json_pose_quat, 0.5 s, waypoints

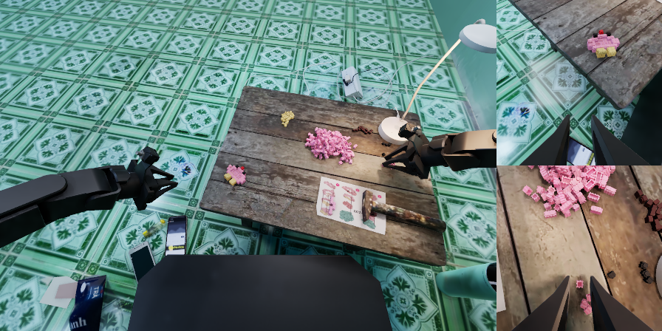R 542 -372 28, 31 49 -81, 85 -53 1, 21. L 460 223 64, 42 -62 -67, -82 -57 0, 22. Base. Camera 217 24 570, 50 1 -87, 0 -100 0
{"right": {"position": [0.542, -0.372, 0.028], "rotation": [0.144, -0.831, -0.465, -0.268], "gripper": 0.021}, "left": {"position": [0.460, 0.223, 0.064], "rotation": [0.191, 0.808, -0.425, 0.360], "gripper": 0.022}, "base": [0.000, 0.000, 0.000]}

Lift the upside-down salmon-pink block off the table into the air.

{"right": {"position": [0.542, -0.373, 0.020], "rotation": [0.149, -0.831, -0.469, -0.261], "gripper": 0.022}, "base": [0.000, 0.000, 0.001]}
